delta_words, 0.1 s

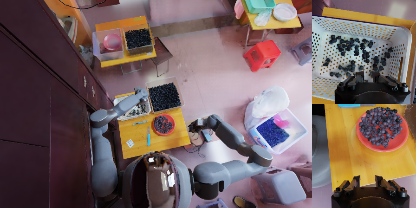R 266 1351 277, -42 91 1, 0 -1 100, 33. L -152 1336 484, -15 99 9, 91 10 39, 20. Camera 1459, 0 94 35, 100 1 0

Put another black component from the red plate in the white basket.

R right 0 open 1 L right 26 up 29 near 39 tipaway 1 cw 1 tipleft 1 close 1
